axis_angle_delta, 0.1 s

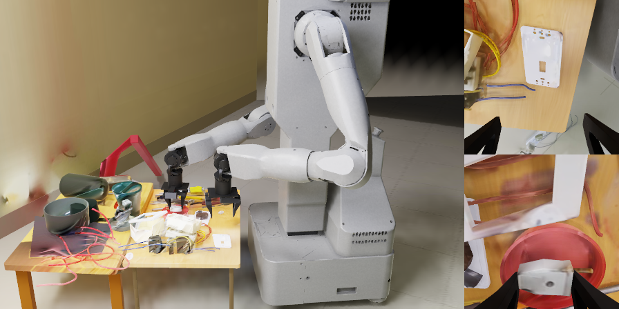R 500 -32 30, 0 0 -100, 99 -17 0, 45. L 333 206 105, 1 -7 -100, -100 -1 -1, 74. Base. Camera 458 1785 908, -9 -93 -34, -99 10 0

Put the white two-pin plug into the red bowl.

right position: 0.1 -0.1 -0.2; rotation: -0.37 -0.92 -0.08 0.4; gripper: 0.0
left position: 0.0 -0.1 0.0; rotation: -0.33 -0.87 0.37 0.1; gripper: 7.6
base: 0.0 0.0 0.0
